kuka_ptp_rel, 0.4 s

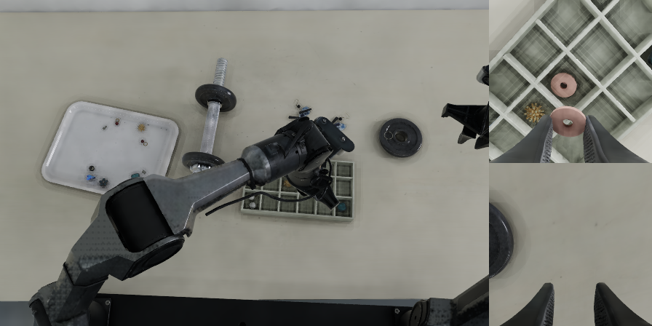R joints -20 108 -78 2 62 -2, 347 -423 106, 3 -1 -100, -33 -94 0, 26. L joints -58 127 -103 1 63 -7, 263 -98 77, 8 -11 -99, -77 -64 1, 20. Camera 0 2 855, 36 2 -93, 3 -100 -1

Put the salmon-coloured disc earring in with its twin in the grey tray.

R: GRIP(25.2)
L: PTP_REL {A1 -0.13, A2 1.62, A3 1.52, A4 0.24, A5 -2.82, A6 -0.96}
L: GRIP(15.1)
